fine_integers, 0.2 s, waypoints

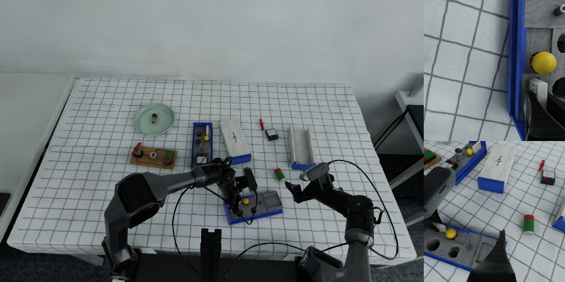R 238 -246 167, 65 43 -62, 55 -84 0, 70. L 199 -51 49, -4 -23 -97, -96 -27 11, 9. Camera -133 21 928, 55 2 -83, 5 -100 1
23791,-24616,16724,-25171,-7461,-12116,6977,19908,-5066,4943,23409,-17516,1590,879

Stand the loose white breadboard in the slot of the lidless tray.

23783,-24614,16706,-25171,-7483,-12116,7026,19660,-5085,4806,23641,-17852,2747,186
